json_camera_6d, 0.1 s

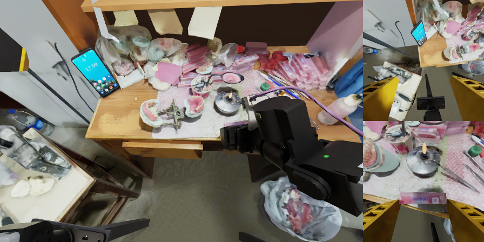R 168 20 448, -11 -23 97, 98 -18 7, 81. L -302 -97 256, 13 3 99, 99 11 -13, 93. Camera 612, -6 -49 -87
{"right": {"position": [0.168, 0.020, 0.448], "rotation": [-0.158, -0.957, -0.243, 0.981, -0.180, 0.072], "gripper": 0.081}, "left": {"position": [-0.302, -0.097, 0.256], "rotation": [0.112, -0.994, 0.020, 0.985, 0.109, -0.131], "gripper": 0.093}}

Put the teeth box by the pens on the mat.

{"right": {"position": [0.163, 0.016, 0.459], "rotation": [-0.155, -0.956, -0.248, 0.984, -0.172, 0.048], "gripper": 0.073}, "left": {"position": [-0.301, -0.097, 0.256], "rotation": [0.112, -0.994, 0.019, 0.985, 0.109, -0.131], "gripper": 0.093}}
